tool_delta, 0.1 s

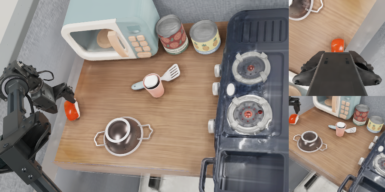R -437 704 419, 14 99 2, -95 14 -28, 44. Camera 762, -27 83 48, 95 31 0

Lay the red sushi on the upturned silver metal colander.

R497499499500499500501
